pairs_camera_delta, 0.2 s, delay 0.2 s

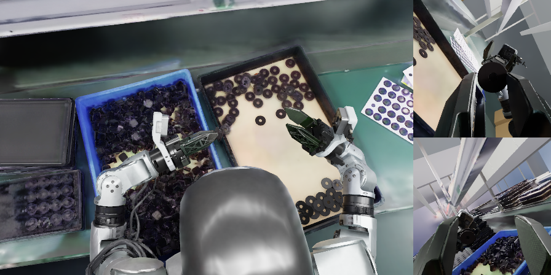R 167 -37 608, -82 -50 -28, 13 -64 76, 49. L 10 -5 619, 90 -43 8, 17 16 -97, 27. Camera 756, 1 -34 -94

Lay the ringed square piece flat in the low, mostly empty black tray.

R: position x=+16 y=+3 z=+1 rotation rx=-0.5 ry=+0.1 rz=+0.4 grip=+1 | L: position x=-55 y=+38 z=-1 rotation rx=+1.4 ry=-12.4 rz=+4.8 grip=-27
